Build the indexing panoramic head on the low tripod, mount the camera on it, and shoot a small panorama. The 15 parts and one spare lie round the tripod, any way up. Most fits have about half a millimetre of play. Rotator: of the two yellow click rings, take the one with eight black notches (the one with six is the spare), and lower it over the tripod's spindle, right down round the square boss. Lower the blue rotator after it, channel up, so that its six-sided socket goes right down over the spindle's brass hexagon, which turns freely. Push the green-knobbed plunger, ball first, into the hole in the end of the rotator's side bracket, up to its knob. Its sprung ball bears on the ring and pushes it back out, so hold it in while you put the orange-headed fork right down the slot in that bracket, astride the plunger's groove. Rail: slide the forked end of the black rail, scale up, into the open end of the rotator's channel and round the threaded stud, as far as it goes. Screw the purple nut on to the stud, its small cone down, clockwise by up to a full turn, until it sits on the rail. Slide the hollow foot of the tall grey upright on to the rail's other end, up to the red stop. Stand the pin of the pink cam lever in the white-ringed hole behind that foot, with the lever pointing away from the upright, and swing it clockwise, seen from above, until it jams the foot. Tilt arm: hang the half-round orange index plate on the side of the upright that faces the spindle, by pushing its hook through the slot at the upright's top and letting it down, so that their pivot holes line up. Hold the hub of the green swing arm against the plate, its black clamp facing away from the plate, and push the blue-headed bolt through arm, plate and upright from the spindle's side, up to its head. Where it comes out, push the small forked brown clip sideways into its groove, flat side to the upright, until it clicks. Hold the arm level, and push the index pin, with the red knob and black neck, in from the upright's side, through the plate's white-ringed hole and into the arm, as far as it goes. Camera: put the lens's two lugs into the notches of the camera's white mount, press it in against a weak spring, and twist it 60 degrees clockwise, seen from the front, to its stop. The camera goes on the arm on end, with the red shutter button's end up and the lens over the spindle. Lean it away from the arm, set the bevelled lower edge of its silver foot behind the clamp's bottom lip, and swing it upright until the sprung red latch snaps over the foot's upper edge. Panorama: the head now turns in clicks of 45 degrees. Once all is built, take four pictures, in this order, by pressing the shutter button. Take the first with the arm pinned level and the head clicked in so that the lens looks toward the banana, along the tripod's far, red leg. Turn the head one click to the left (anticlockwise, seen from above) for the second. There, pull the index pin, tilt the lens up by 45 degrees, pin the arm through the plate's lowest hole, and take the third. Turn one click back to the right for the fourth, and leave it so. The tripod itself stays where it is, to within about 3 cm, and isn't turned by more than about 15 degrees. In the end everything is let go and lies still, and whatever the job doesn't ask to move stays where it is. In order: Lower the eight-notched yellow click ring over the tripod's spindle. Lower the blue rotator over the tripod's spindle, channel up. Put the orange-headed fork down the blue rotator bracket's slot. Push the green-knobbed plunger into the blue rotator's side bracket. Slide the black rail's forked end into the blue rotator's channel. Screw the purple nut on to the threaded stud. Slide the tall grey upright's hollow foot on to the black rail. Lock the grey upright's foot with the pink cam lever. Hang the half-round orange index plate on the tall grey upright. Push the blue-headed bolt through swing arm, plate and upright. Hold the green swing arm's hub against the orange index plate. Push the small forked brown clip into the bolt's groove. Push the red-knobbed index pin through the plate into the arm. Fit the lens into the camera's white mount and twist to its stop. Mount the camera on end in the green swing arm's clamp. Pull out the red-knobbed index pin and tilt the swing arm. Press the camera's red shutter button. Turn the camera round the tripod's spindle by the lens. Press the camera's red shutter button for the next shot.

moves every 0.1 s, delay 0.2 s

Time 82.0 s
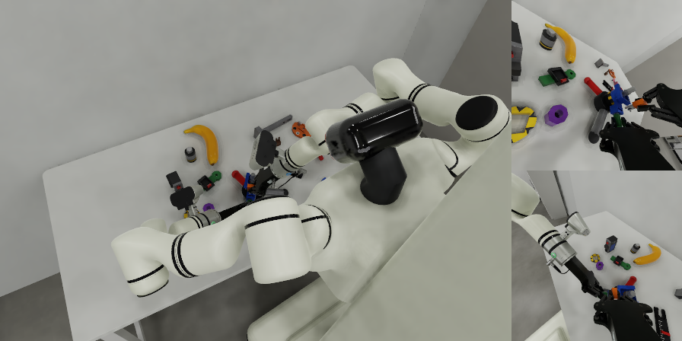C556 R496727385448585509516499599011e580653409 L495740379562553557570429491017e452653303

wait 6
R499500502500500502490
R498500503501502505490
R499502502500502503490
R500503498
R500503498
